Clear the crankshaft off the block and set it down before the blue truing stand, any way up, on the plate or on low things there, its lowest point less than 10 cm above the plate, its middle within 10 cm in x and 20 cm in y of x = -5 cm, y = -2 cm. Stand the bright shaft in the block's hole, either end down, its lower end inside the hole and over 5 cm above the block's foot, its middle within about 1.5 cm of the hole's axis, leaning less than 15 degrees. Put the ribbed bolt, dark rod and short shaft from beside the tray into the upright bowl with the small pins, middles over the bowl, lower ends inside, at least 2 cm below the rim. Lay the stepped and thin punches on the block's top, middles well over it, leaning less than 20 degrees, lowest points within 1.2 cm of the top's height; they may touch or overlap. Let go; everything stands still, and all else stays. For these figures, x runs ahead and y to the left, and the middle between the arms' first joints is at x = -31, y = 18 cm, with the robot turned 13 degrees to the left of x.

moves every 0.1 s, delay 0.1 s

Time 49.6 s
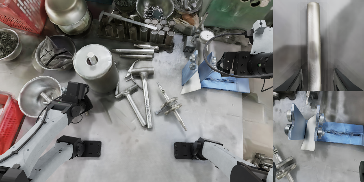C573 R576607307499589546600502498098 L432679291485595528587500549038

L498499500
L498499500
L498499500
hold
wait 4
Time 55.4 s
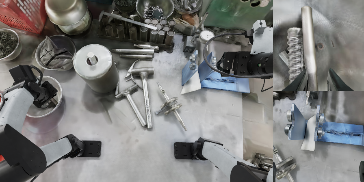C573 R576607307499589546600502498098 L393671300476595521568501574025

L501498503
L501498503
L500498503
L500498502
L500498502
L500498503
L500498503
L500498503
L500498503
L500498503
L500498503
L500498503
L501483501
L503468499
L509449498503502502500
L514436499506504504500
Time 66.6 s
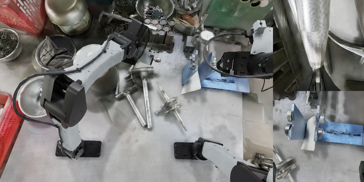C573 R576607307499589546600502498098 L494657339510591539465540415008

L504460424496515497493
L503463423496515497493
L494467424495514498493
L485471426493513498493
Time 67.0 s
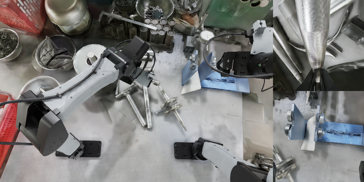C573 R576607307499589546600502498098 L492652315509595530452530418008

L469474434493509499493
L460478440492505499493
L448481451492498498493
L441485460492491498493
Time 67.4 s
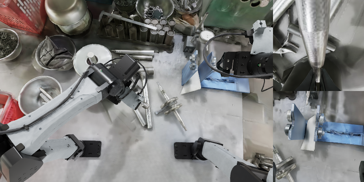C573 R576607307499589546600502498098 L474648292502599516446515417008

L434488471492483497493
L431491477493477497493
L432493482493471496493
L435495483493467496493
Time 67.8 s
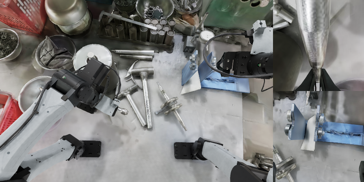C573 R576607307499589546600502498098 L451647286496600507468505405008

L443496486494464495493
L450497487496464494493
L459497491500463494493
L466496492502462494493
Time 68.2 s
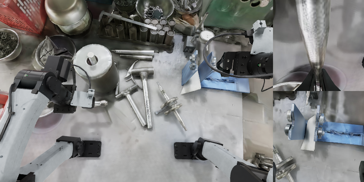C573 R576607307499589546600502498098 L430648283495600498511498401008

L469496494503460495493
L469497495504458495493
L467498497504457496493
L466498498504457496493
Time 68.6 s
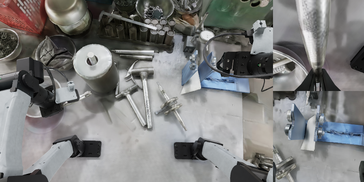C573 R576607307499589546600502498098 L416649280497600495557498418008

L463498502505456497493
L461497505506456498493
L456494508507456499493
L451491510508455500493
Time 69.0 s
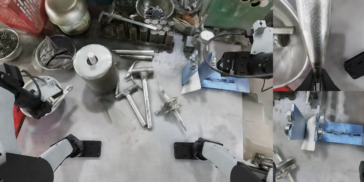C573 R576607307499589546600502498098 L404652279500600492585496447008

L452496511508455501493
L455501511508455501493
L467512510508468500493
L475520510509480500493
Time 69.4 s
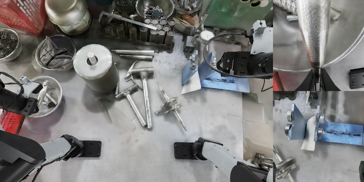C573 R576607307499589546600502498098 L388656280501600494599499488008

L488524509508490499493
L500529503505494496493
L505523502504496495493
L503514503505496497493
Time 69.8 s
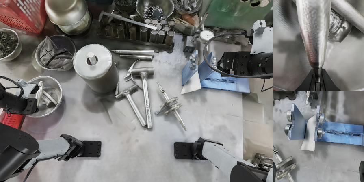C573 R576607307499589546600502498098 L385667281501600497600499494008

L502504504504498499493
L501498504503499501493
L501496504503499501514
L500496503503499501513
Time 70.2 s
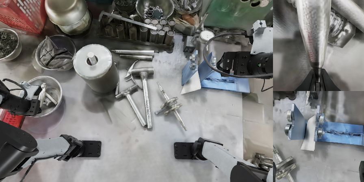C573 R576607307499589546600502498098 L385669281501600497600499494015

L500495503503498500510
L501495502
L501495503
L501495503
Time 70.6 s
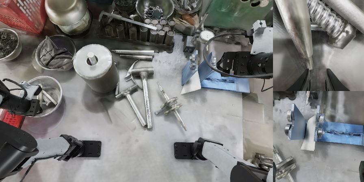C573 R576607307499589546600502498098 L385669281501600497600499494020

L502497502
L503499501501499499500
L503499500
L503499500
L503499501
L503499500
L503499500
L503499501
L503499500
L503499500
L503499500
L503499500
L503499500
L503499500
L502499501
L502498501
L501498501
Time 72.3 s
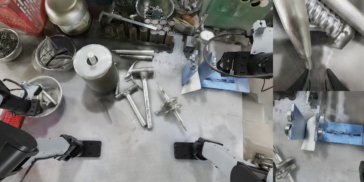C573 R576607307499589546600502498098 L385669281501600498600499495020

L501498501
L500498501
hold
L500498500
L500498500
L500498501
L500498500
L500498500
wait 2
R512501493500506500500 L500483501
R523501485500512500500 L500468501
R540502473500521500500 L494451505503499503510
R550503464500527500500 L488440510506499506510
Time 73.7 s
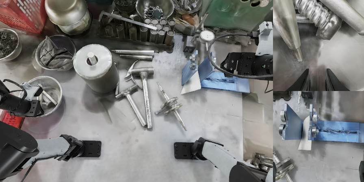C573 R583607303504588547599502488098 L388663279506600494600494495025

R557504457499533500500 L488443510506500506519
R559506454499536500500 L490450509505500505515
R558509450498538500500 L491463508504500504513
R555510447498539500500 L492471507504500504506
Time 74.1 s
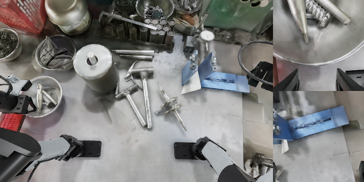C573 R603608289521588542587503451098 L387648280504600496600495495047

R551511443499539500500 L493481506503500504500
R547512439499539499500 L494487505503500504500
R540515435499539499500 L494490504503500503500
R535516432499539500500 L494490504502500503500
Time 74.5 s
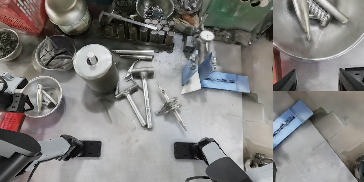C573 R620612269538588528557502418098 L387646281504600497600496495050

R528519429499539500500 L494490504502500503500
R523520427499539500500 L494490505503500503500
R514520427498537500500 L494491504503500503500
R508517429498535499500 L494491504502500503500
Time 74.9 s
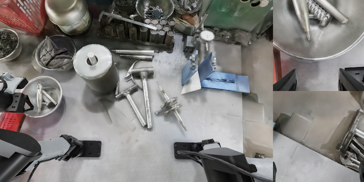C573 R629618242547588507512501401098 L387646281504600497600496495050

R502514437497531498500 L494491504502500503500
R499511444497527498500 L494491505502500503500
R498508455497522498500 L494491504502500503500
R498507462497519499500 L494491504502500503500
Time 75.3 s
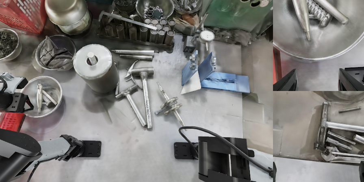C573 R630621226549587493487500401098 L387646281504600497600496495050

R497506474498513500500 L494491504502500503500
R497505481499510500500 L494491504502500503500
R500510490501506502500 L494491504502500503500
R503514496503503504500 L494491504502500503500
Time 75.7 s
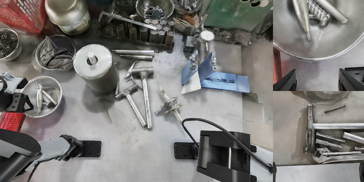C573 R630622221549586487477499403098 L386645281503600497600496495050

R503513498503502504500 L495494503502500503500
R502511499502502503500 L497497501
R500506499 L498498500
R500505499 L499498500
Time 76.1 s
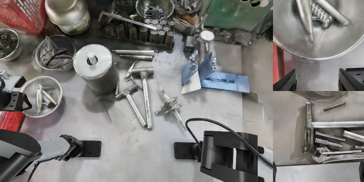C573 R631624220546588488476499403098 L386644282502600498600498495050

R500505499 L499498500
R500505499 L499498500
R500505499 L499498500
R500505499 L499498500
R499505499 L499498500
R499503499 L499498500
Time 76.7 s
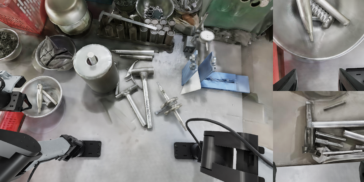C573 R631625220546588488475500403098 L386644282502600498600498495050

R500502499 L499498500
hold
hold
R500502499
R500502499
R500502499
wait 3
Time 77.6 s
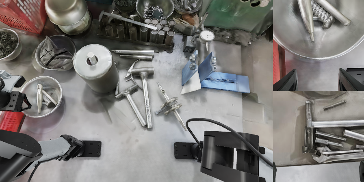C573 R631625220546588488475500403098 L385643282501600498600499495050

hold
hold
hold
R498512492498490506490
R497524484496481511490
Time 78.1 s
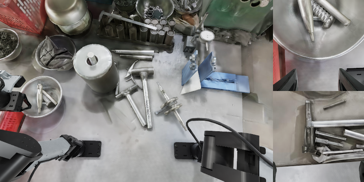C573 R631626219545589488475499403094 L385643282501600498600499495050

R496536479496468515482
R495541480498459516487
R496542480501452512480
R496543481503448509486
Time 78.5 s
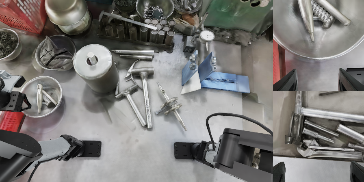C573 R629640209529596497500497400070 L385643282501600498600499495050

R498541481506445502480
R502539481507444497486
R506537482508444490480
R510534482508445485486
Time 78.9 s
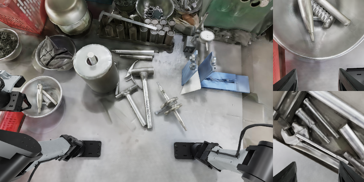C573 R626656200519596518544508411043 L385643282501600498600499495050

R514528490508447480483
R520522496506449476490
R520513503504458477491
R518507505503467480500
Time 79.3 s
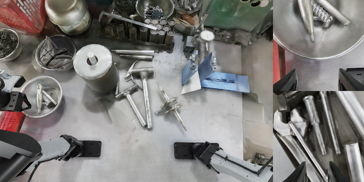C573 R628668198519590539582508443024 L385643282501600498600499495050

R509503505503480486500
R501503504504489492500
R500500503503495495500
R501500503503497496500
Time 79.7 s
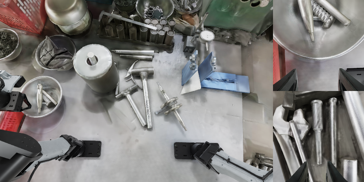C573 R628670198520588543588503452023 L385643282501600498600499495050

R502500505503497497500
R502499504502497497500
R502499504502498497500
R502499504502498498500
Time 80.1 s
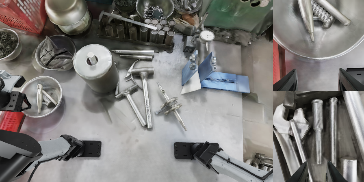C573 R628670198521588543588502453023 L385643282501600498600499495050

R502499504503498498500
R502499504502498498500
R503499503502498497500
R503499503502498497500
R503499504502498498500
R502499504502498498500
R502499504502498498500
R503499504502498498500
R502499504502498498500
R503499503502498498500
R503499503502498498500
R503499503502498497500
R503499503502498497500
R503499503502498498500
R502499504502499498500
R503499503502499498500
R502499504502499498500
R502499504502499498500
R502499504502499498500
R502498504502499498500
R502498504502499498500
R502498503502499498500
R502499503
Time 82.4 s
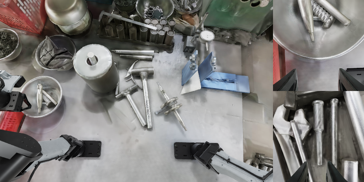C573 R628670199521587544588502453023 L385643282501600498600499495050

R505507507
R507515512503500499500
R507518516503500500500
R507518518504499501500
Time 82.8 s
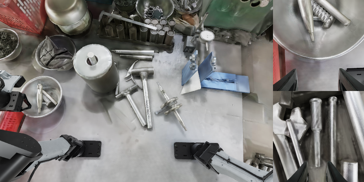C573 R629674199523587543588500453023 L385643282501600498600499495050

R508516520504499501500
R508516520503498501500
R508516520503498501500
R508516519503499501500
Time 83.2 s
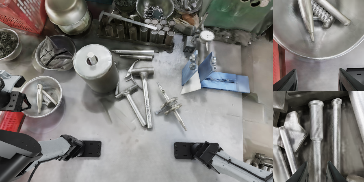C573 R631680203522588543589500454023 L385643282501600498600499495050

R506514516503499501500
R505511514503499500500
R503506508503500500500
R501503504503501500500
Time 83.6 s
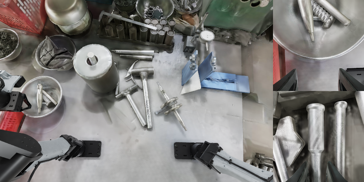C573 R632684205522587543589500455023 L385643282501600498600499495050

R501501503
R501500504
R501500504
R502500505
R501500505
R501500504
R501500504
R502500504
R502500504
R502500504
R501500504
R501500504
R502500504
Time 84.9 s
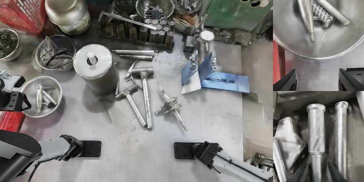C573 R632684206522587544589501454023 L385643282501600498600499495050

R502500503
R501500503
R501500503
R501500503
R501500503
R501500503
R501500503
R501500503
R501500503
R501500502
hold
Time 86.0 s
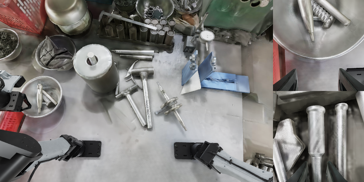C573 R632684206522587545589501454023 L385643282501600498600499495050

hold
R501500501500500500478
R501500501500500500478
R500500500500500500490
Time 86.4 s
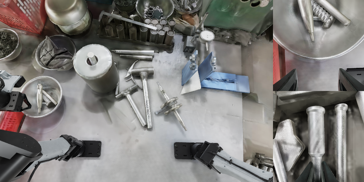C573 R633684206522586545589501454011 L385643282501600498600499495050

R500500500500500500490
R500500500500500500490
R500484500
R501468499500500499490
R503450500
R504437501497499496490
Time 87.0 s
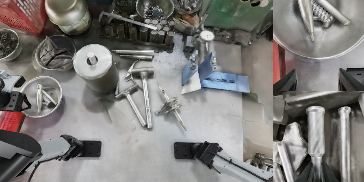C573 R630679208518586548588507454011 L385643282501600498600499495050

R505434517494495495490
R506436533492491495490
R502440552491486496490
R499442558490485497490
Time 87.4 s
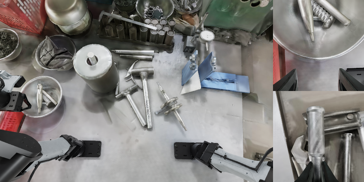C573 R629659222512587547594506465011 L385643282501600498600499495050

R494445561489485496490
R490447562490485496490
R481450561490485495490
R475452560491485494490
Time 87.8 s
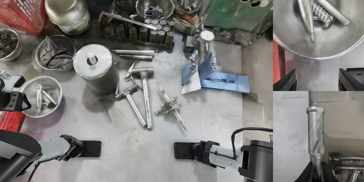C573 R624646243502590543599505485011 L385643282501600498600499495050

R465457557492483493490
R459460555494482492490
R451466551496479492490
R445469548498478491490
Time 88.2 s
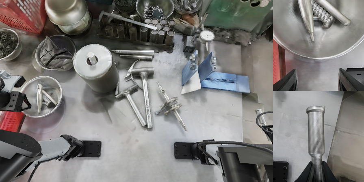C573 R606635267493593537599501516011 L385643282501600498600499495050

R441472545500476491490
R439473544501475492490
R438474543503475493490
R437474542504476494490
